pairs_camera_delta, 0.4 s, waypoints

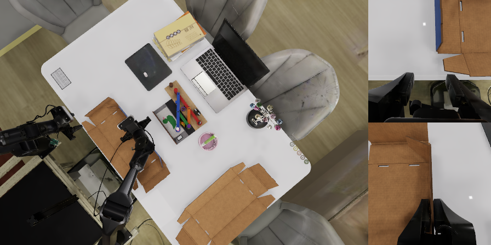R -250 2 1038, -44 -44 78, 77 -63 8, 3. L -516 -5 1023, 33 -19 93, 58 82 -4, 50. Camera 1063, 0 -9 -100

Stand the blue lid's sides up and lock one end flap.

R: grip=-3 | L: position x=+25 y=-15 z=+5 rotation rx=-1.3 ry=-2.3 rz=-2.4
